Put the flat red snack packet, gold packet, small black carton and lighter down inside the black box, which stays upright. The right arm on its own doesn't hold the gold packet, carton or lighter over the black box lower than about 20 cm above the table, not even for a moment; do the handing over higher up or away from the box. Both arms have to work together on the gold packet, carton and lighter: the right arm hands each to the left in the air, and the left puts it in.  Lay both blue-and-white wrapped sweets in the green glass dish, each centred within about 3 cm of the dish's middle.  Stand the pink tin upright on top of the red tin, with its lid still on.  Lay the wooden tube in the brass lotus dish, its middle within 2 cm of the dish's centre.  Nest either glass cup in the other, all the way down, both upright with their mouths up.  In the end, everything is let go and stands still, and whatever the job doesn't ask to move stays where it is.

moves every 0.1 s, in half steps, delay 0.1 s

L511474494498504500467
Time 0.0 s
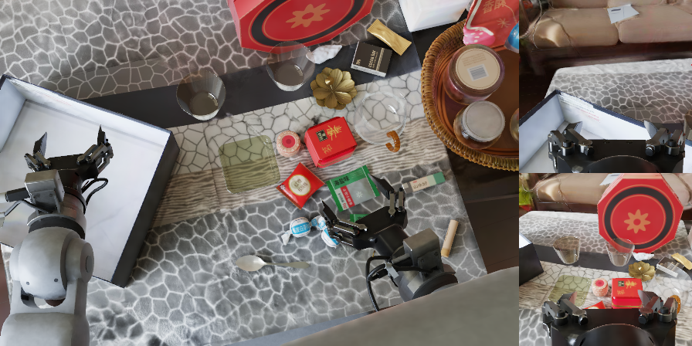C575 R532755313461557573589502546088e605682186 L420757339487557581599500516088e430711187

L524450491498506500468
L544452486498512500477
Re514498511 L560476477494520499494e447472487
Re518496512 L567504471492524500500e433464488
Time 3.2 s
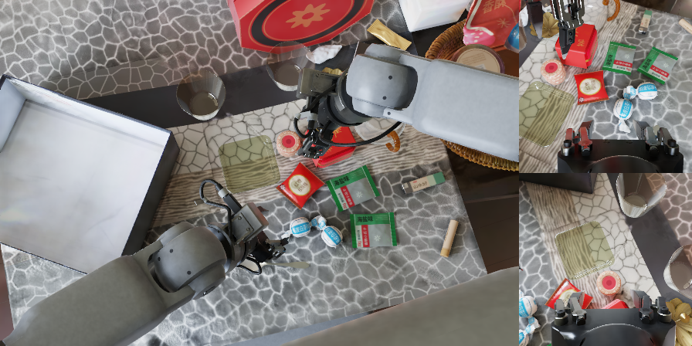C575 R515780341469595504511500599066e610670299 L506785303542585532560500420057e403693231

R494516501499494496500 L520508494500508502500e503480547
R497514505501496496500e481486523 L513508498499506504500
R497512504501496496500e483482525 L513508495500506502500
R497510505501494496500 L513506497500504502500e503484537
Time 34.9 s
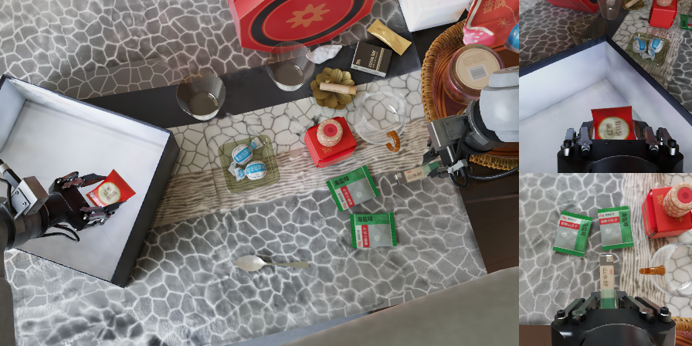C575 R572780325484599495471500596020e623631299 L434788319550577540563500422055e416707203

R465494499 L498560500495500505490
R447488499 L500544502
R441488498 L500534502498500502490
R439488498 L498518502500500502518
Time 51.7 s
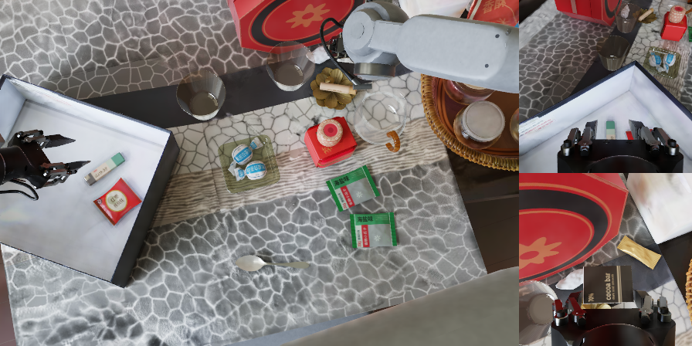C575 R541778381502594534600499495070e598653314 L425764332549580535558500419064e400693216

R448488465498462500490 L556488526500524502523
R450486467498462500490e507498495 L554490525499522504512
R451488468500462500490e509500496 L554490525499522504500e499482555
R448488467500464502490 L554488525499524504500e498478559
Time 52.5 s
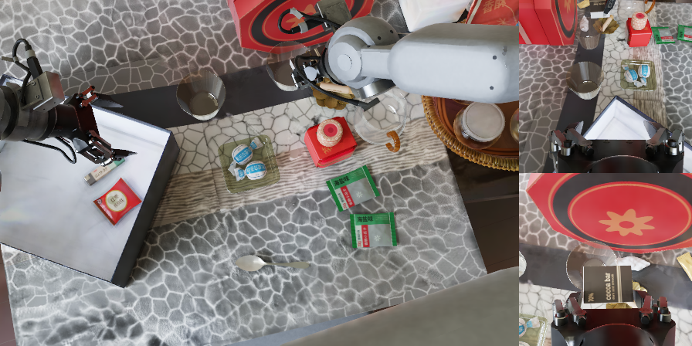C575 R520772369485594530588499548070e598649315 L446760340553583516530500404087e402689238

R448486467500460500490 L554490525499522504500e506470562
R448488467498460500490 L548490524501524506500
R449488469498462500490 L552490523499524506500
R451488470500462500490e469466520 L552490523499522504500
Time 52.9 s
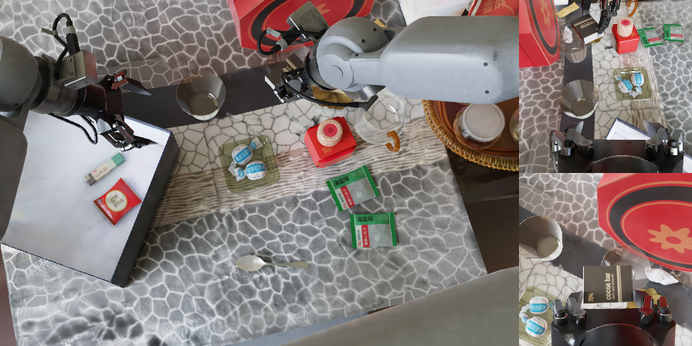C575 R511770364478594525573500568070e596646317 L456759344553584509516500401087e405685248

R451486468500462500490e463460521 L554488525501522504500e522468562
R451486470500462500490 L551490523499522504500e520462563
R453488470500462500490 L548490524501524506500
R457490471500464500490 L545492521501520506500
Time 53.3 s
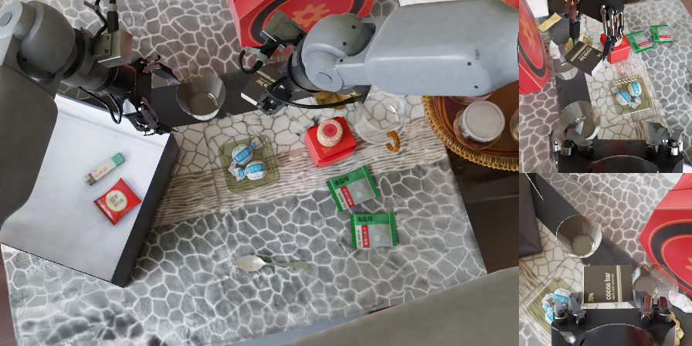C575 R499767357470594517549500587070e588639321 L468757349551586499498500400087e411680261

R466490479500472498490e456462517 L539492518499516504500
R473492484500478498490e454460517 L532494515500514502500e520464543
R485494493500486498490 L516496511500508502500e504464529
R493500494500490498490 L506498509501508506500
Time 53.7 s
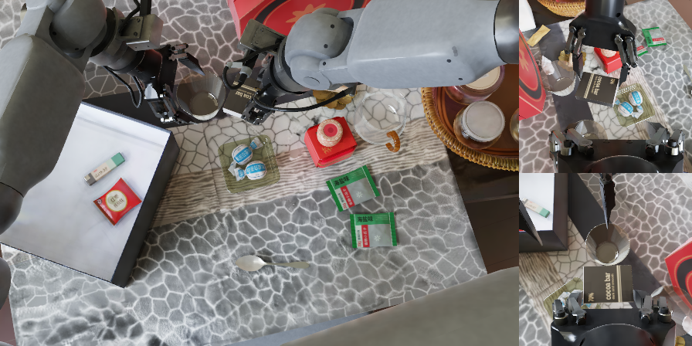C575 R493765353468594512535500594070e582634324 L474756351550587495489500401087e415676268

R489500492500488500490 L513498509502508502500
R486498491500488500490e468474508 L519496508500508500500
R489498494500490500490e463470509 L513496507500506502500e506472522
R491496494500488498490 L513496507e503466523
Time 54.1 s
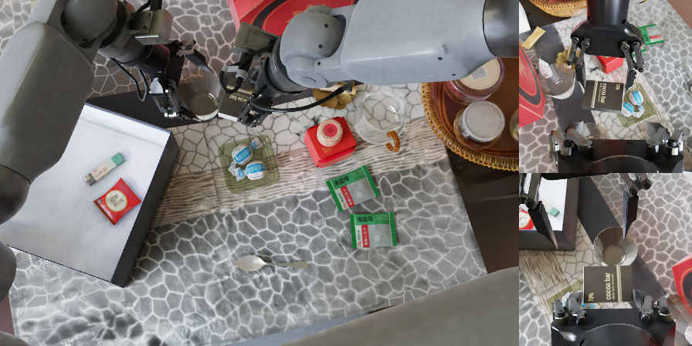C575 R490764352467594509528500596070e578631325 L477755352549587493484500401087e418673272

R493498494500490498490 L509496508501506504500
R489498494500490500490 L511498506500508502500
R495500495500494500490 L511496506
Re483488503 L503498505
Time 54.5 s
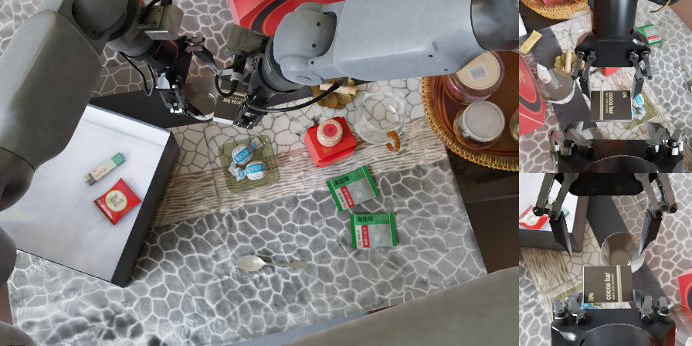C575 R488763350467594507521500598070e574629325 L479755353547588491480500402087e419669275

Re485488503 Le495486505
Le493486505
L495498503
L496498501
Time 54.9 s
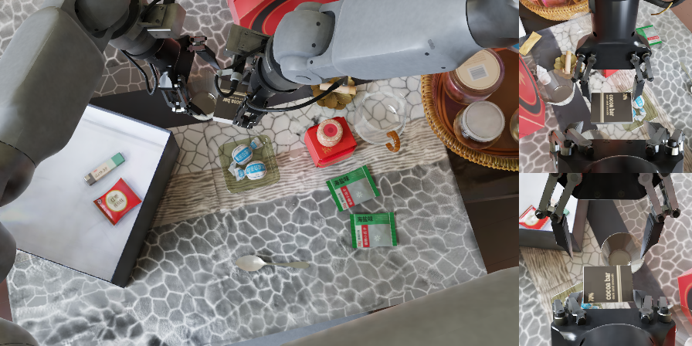C575 R488763350467594507521500598070e573627326 L480755353547588490480500402087e419668276

hold
hold
L502498502
L502498502
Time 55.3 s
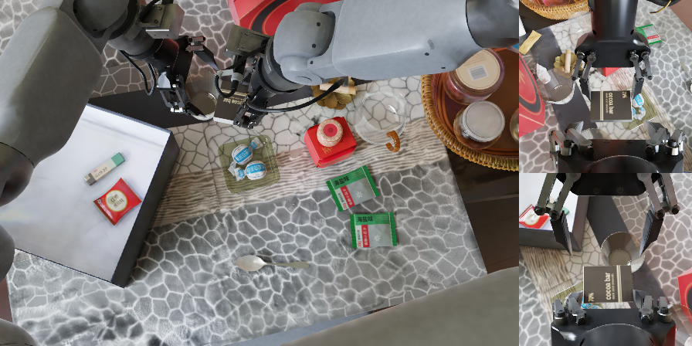C575 R488763350467594507521500598070e573627326 L479755353547588490480500402087e419668276

hold
L502498502
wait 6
L509516498
L513528497
L514534491
L510530492
L509524494e503496505
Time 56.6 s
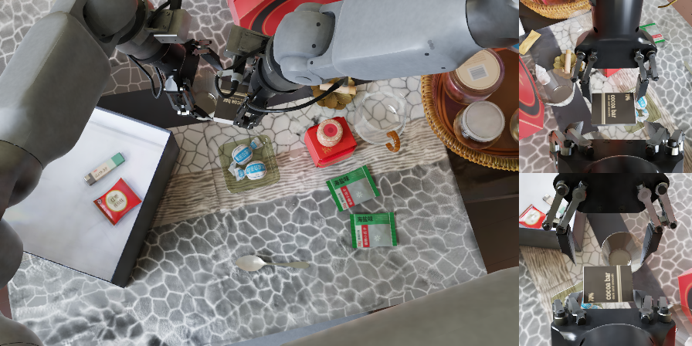C575 R488764350467594507521500598070e573627326 L482759353547588491480501402087e421669276

L509520496e503492507
L501518496
L504514499
L507514497
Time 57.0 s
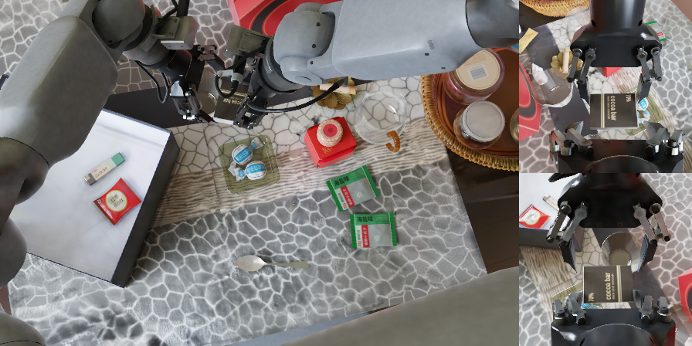C575 R488764350467594507521500598070e573627326 L483762353547588491480500402087e422669277

L507516495
L503512495500500502467
L499508496500500502467e496494501
L501504496500500500476
